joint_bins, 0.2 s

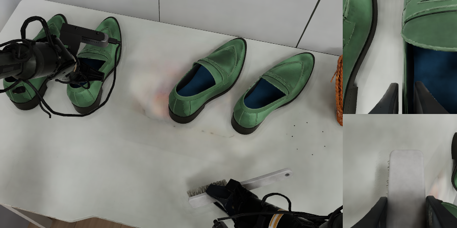R joints 31 113 -17 -35 -59 -92, 216 -48 65, 34 78 -53, 24 47 85, 31. L joints -1 111 -62 44 23 -42, 433 343 76, 43 24 -87, 10 -97 -22, 12. Camera 11 -3 763, 47 11 -88, 23 -97 0

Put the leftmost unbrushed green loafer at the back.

128 128 128 128 128 128 0 128 128 128 129 127 127 68
